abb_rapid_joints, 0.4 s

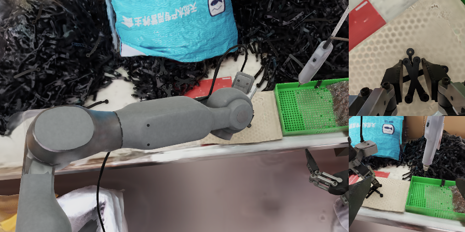R joints -99 62 72 132 40 -30 -27, 425 -328 232, 93 27 -26, 28 -96 1, 100. L joints -29 -89 80 -73 -142 28 -47, 574 -160 51, 35 -18 -92, -45 -89 0, 23. Camera 101 5 1143, 39 1 -92, 1 -100 0
T_ROB_R: MoveAbsJ [-99.4,61.7,71.9,132.0,39.9,-30.0,-26.6], vmax, fine, tool0;
T_ROB_R: g_MoveTo 100.4;
T_ROB_L: MoveAbsJ [-29.1,-89.3,80.4,-72.8,-141.6,28.3,-47.2], vmax, fine, tool0;
T_ROB_L: g_MoveTo 23.1;

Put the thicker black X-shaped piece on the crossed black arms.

T_ROB_L: MoveAbsJ [-28.5,-89.8,80.5,-71.8,-141.0,28.5,-46.6], vmax, fine, tool0;
T_ROB_L: g_MoveTo 12.0;
